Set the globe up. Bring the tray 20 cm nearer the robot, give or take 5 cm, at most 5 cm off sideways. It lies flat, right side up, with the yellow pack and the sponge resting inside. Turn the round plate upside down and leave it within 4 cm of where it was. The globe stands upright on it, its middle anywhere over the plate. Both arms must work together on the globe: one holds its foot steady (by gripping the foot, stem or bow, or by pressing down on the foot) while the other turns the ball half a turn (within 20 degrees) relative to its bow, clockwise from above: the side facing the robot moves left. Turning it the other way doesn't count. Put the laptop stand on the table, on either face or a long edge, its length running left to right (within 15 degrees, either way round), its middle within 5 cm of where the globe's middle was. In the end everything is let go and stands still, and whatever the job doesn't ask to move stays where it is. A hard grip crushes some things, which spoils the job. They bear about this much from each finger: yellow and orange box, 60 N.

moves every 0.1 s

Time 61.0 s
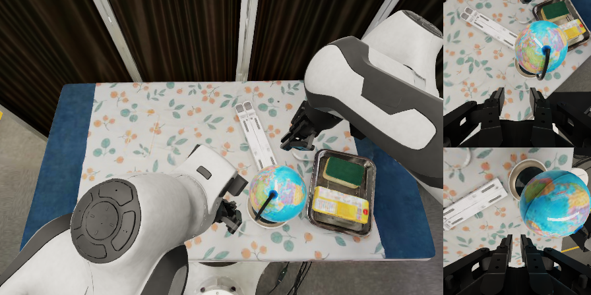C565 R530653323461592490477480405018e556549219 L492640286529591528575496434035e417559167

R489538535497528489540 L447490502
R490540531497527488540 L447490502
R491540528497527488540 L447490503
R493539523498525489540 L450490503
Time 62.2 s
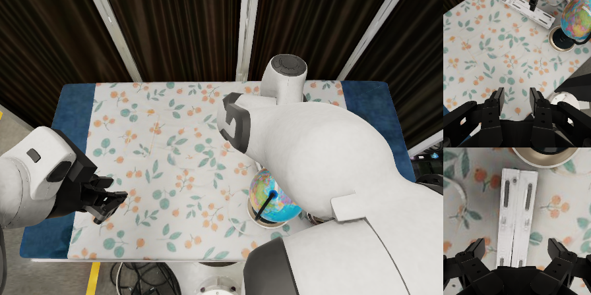C565 R523695345496600500408497462085e525563249 L443631288529591528575496434035e418572151

R499513506499508497500 L484496501
R499508505500505498500 L488497501
R499506503500504499500 L491498500
R500502502 L497499500
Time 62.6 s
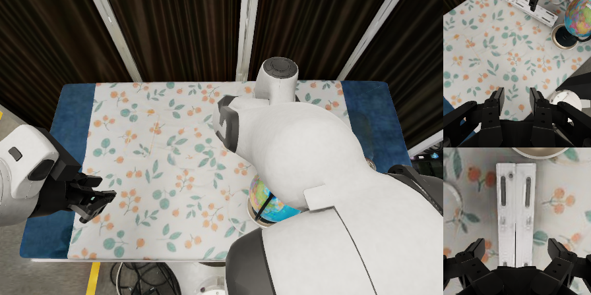C565 R523699346500600500404500470085e522566252 L438630288530591528575496433035e418572150

hold
hold
hold
hold
R498511508
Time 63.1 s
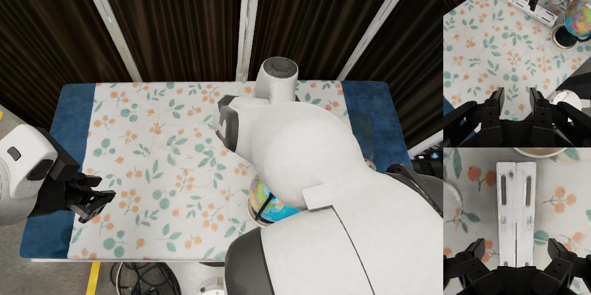C565 R523699347500600500404500471085e521567253 L438630288530591528575496433035e418572150

R496522515
R495527517
R496522515
R497511510
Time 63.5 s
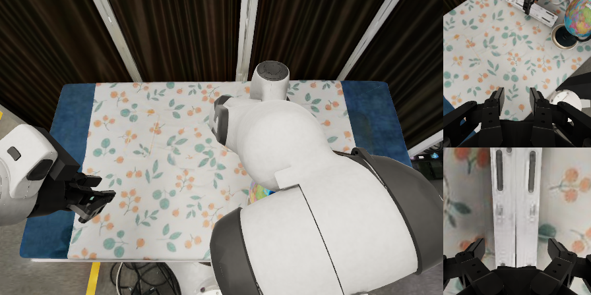C565 R521709352500600500404500471085e518574260 L438630288530591528574496433035e418572150

R499507507
R500505503500500500460
R499502501500500500460
R499500501500500500460
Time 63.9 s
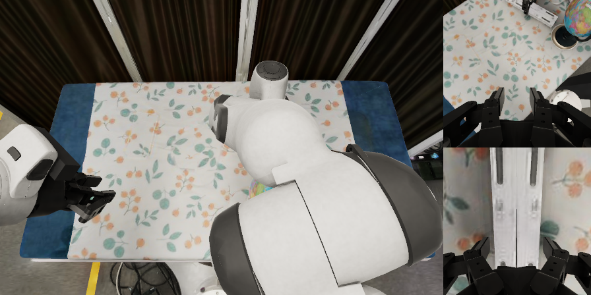C565 R521710353500600500404500471068e518576261 L438630288530591528574496433035e418572151

R500500500500500500460
R500500500500500500460
R500501500500500500460
R500501500500500500460
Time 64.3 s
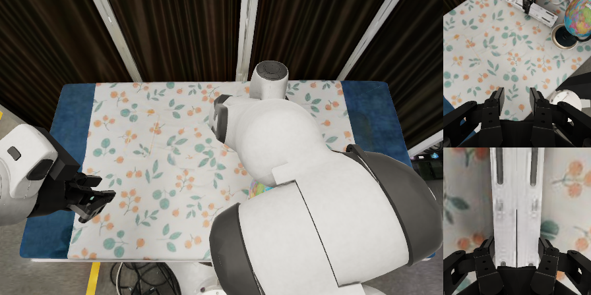C565 R521710354500600500404500471056e518575261 L438630288530591528574496433035e418572151

R500501500500500500460
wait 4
R500485500
R500470500
R500458499
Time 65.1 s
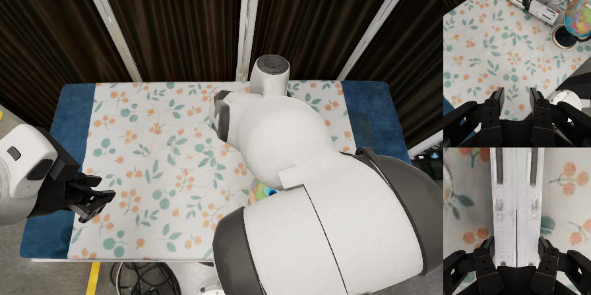C565 R521703354500600500404500471056e519573259 L438630288530591528574496433035e418572151

R500459498
R501480498
R501495498
R501502499
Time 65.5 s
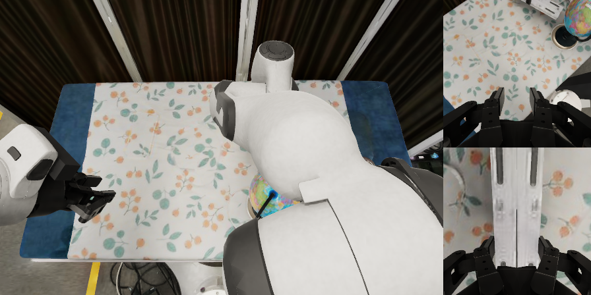C565 R521695353500600499404500471056e521568255 L438630288530591528574496433035e418572151

hold
R499497501
R500498500
hold
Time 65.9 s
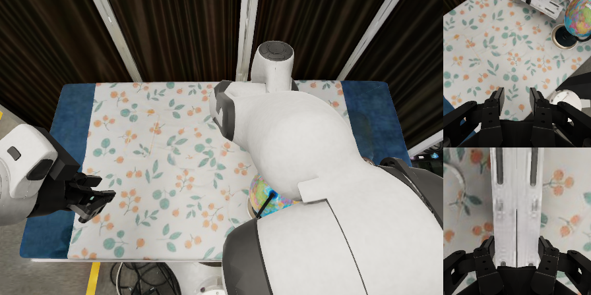C565 R521695354500600500404500471056e521568255 L438630288530591528574496433035e418572151

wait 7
R493500497500493500490
R486500493500487500490
R475501488500480500490
R470501486501474500490
